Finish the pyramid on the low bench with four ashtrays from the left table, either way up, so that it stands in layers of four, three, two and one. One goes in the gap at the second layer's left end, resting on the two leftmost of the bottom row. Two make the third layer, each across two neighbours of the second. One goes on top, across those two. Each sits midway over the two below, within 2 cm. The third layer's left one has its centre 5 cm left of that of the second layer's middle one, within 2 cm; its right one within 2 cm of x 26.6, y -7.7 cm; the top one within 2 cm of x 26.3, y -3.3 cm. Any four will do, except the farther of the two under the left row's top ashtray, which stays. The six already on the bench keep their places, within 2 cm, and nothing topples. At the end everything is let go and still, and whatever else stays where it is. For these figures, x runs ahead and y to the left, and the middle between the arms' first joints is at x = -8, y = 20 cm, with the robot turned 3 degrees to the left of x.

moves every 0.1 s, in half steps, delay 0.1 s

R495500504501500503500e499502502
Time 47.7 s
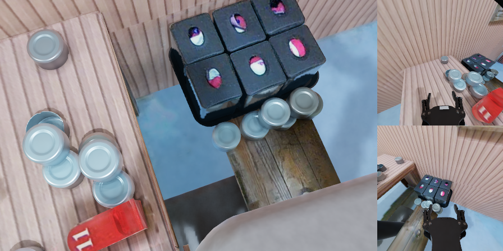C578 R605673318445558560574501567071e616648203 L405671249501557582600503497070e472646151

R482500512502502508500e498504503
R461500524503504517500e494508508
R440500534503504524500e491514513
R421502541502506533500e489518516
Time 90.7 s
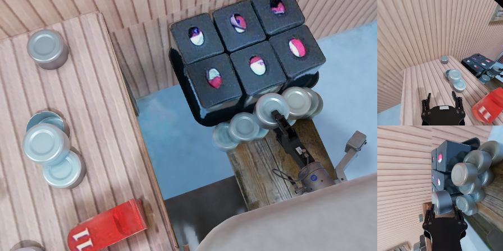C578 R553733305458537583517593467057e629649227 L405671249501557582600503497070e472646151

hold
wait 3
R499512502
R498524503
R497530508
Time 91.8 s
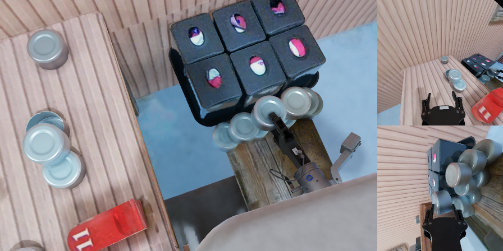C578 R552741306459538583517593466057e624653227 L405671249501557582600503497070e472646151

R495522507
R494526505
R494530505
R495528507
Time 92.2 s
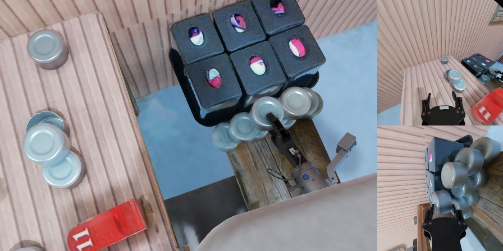C578 R552746306459538583517593466057e620656228 L405671249501557582600503497070e472646151

R494528508
R494530508
R494522505
R497518505
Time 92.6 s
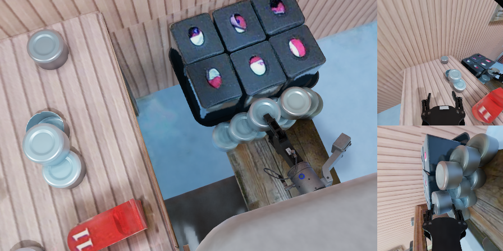C578 R551751307459538583517593466056e616659229 L405671249501557582600503497070e472646151

R498516503
R497514501
R497512501
R497508501
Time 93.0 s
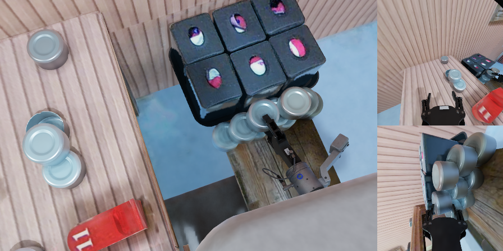C578 R551754308459538583517593466056e613660230 L405671249501557582600503497070e472646151

R498506503
R496502502499500502515
R497502501499500502515
R498502499500500500513
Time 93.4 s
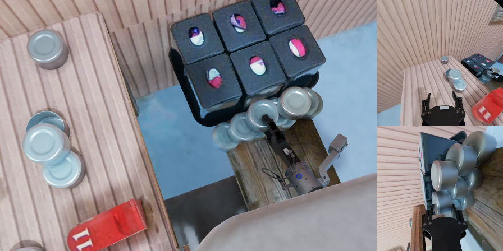C578 R551755308459538583517593466062e612661230 L405671249501557582600503497070e472646151

hold
hold
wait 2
R508490488
R514480476
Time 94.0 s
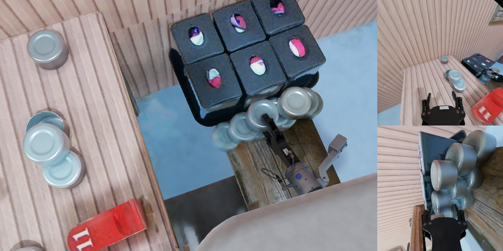C578 R551755308459537583517593467070e613660230 L405671249501557582600503497070e472646151

R523460448
R529444430
R495436441497486501500
R458432462497470501500
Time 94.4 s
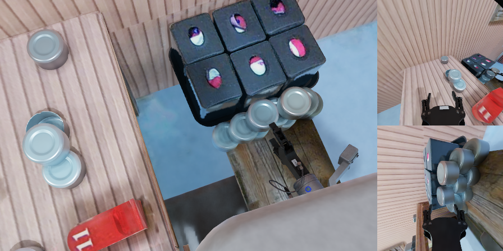C578 R553746299457537582518593467070e621654226 L405671249501557582600503497070e472646151

R431422487500464500500
R422422490500462500500e544468535
R414420494502462501500
R416420498502462501500
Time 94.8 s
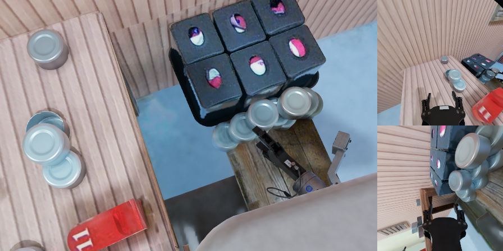C578 R540732294438539569526592471070e631647231 L405671249501557582600503497070e472646151

R413418499502462501500
R413418499502462501500
R412418498501462503500
R413416499503462502500
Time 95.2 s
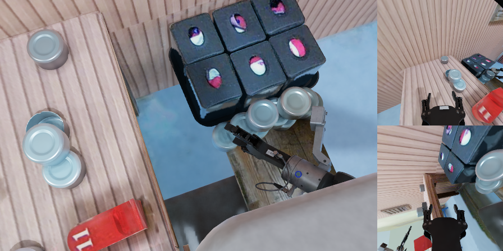C578 R522717293422539549533592479070e635643241 L405671249501557582600503497070e472646151

R415416500503462502500
R415416500503462502500
R414416502503462502500
R412414501503462502500
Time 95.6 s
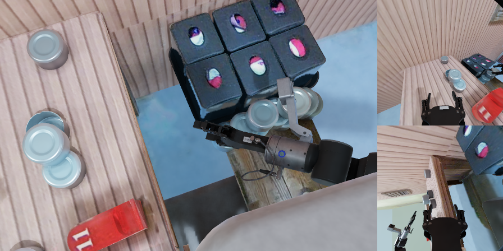C578 R506702291412539526537592488070e634643250 L405671249501557582600503497070e472646151

R445442506503480502500
R480472508503494502500
hold
hold
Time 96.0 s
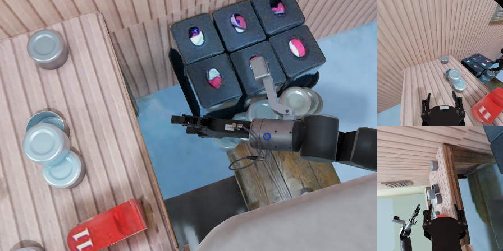C578 R497693292409538515537593494070e630645257 L405671249501557582600503497070e472646151

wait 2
R493504500e493506503
R473510504498496503500e478518511
R445518506494490505500e453534526
R417520508493484507500e427542542
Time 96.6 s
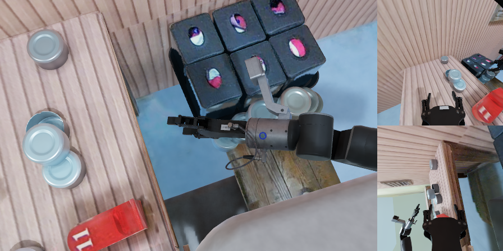C578 R495694291408537513537593494070e629646258 L405671249501557582600503497070e472646151

R392516506494476508500e405542561
R375508502497470508500e386534575
R365496499501466506500e373520583
R364484494505464503500e366502585
